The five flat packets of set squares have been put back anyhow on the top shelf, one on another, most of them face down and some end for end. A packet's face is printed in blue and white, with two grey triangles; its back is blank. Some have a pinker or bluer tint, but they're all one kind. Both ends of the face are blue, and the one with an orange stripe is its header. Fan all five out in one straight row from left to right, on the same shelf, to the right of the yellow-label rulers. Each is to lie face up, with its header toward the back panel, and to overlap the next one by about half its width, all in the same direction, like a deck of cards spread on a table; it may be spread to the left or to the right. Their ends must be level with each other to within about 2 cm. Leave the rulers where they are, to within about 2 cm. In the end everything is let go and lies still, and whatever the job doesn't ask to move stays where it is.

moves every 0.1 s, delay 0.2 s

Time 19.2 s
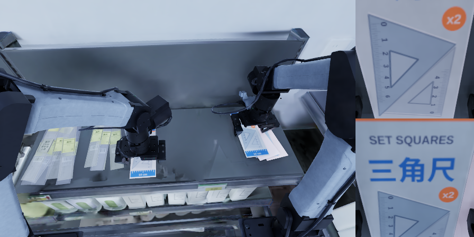C552 R566646349501600499599499515097 L476648320500600499600500508097

R499504497498502500500
R499504497
R500504496
R500504496
R500504496
R500504496
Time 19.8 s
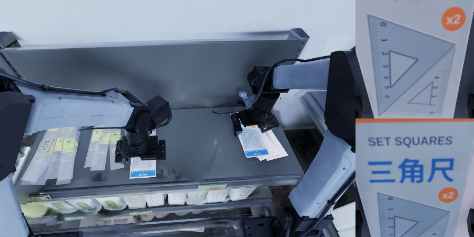C552 R566646349502600499599498513097 L476648320500600499600500508097

R500504496
R500505496498500499500
R500505496498500499478
R500505496498500499478
R498504496497500501487
R496504495497500502495
R496504495497500502495
R496504496498500502495
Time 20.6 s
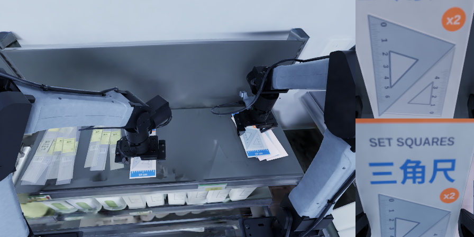C552 R568647349505600499599495513080 L476648320500600499600500508097

R495495495497500502505 L499489500
R495486495498500502500 L499480500
R479471492498500502500 L490456501
R463456490499500503500 L480437500
R441452489501501503500 L460429498
R430453488504503504500 L444431495497501503500
R425464484503505504500 L427445491495502505500
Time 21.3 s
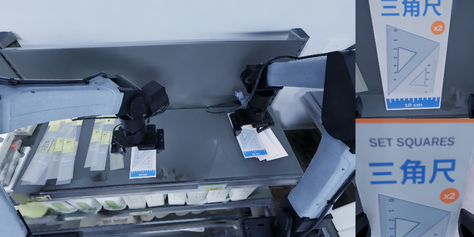C552 R561643347505600496599496514080 L475633323504600503599496509097

R425473482502507504500 L419456490493503506500
R426478484502508504500 L417467491493505506500
R425482486502509505500 L418473493493506505500
R425489486500509504500 L429481493494508504500
R425493486499509504500 L440486493495509503500
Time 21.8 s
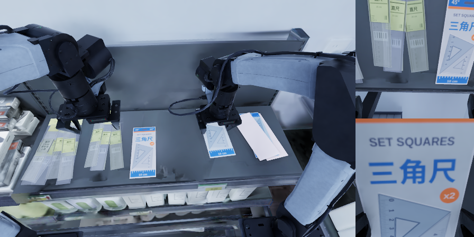C552 R529633341501600500599499516080 L446611326503600504599497516097

R425495486499509504500 L460492493496510502500
R426497486499508505500 L474495494497509501500
R434504487499508504500 L488497495497508501500
R441511489499507504500 L495499496498506501500
R463515493499506503500 L499499497498504501500
